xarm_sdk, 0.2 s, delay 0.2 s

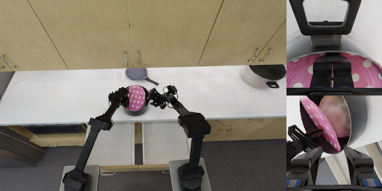R 496 -122 192, 42 52 -74, -47 -57 -67, 41. L 577 72 60, 14 15 -98, 94 30 18, 0. Camera -86 -48 1179, 54 -3 -84, -7 -100 -1
right.set_servo_cartesian([496.5, -122.2, 192.0, -137.9, 0.2, -39.5])
right.set_gripper_position(512)
left.set_servo_cartesian([576.6, 71.6, 60.0, 169.4, -5.9, 108.9])
left.set_gripper_position(0)

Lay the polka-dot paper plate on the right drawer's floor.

right.set_servo_cartesian([508.9, -122.0, 189.2, -136.5, -5.1, -33.5])
right.set_gripper_position(523)
left.set_servo_cartesian([576.7, 71.5, 59.8, 169.4, -5.9, 108.9])
